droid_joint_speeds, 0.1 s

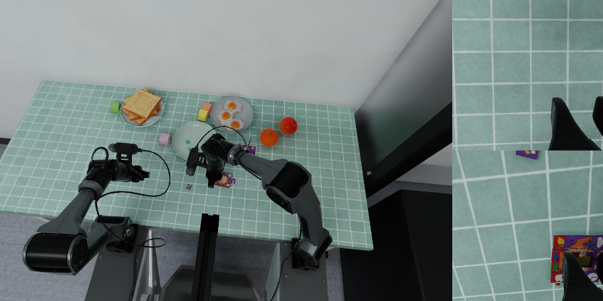R joints 54 117 -84 0 62 -30, 229 19 49, 0 -1 -100, 99 -11 0, 23. L joints 3 59 -23 -6 39 7, 194 300 81, 34 0 -94, -1 -100 0, 28. Camera -153 -37 979, 46 3 -89, 9 -100 2

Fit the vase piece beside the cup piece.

[-0.12, -0.19, 0.32, 0.00, -0.13, -0.12, 0.78, 0.00, 0.00, 0.00, 0.00, 0.00, 0.00, 0.72]
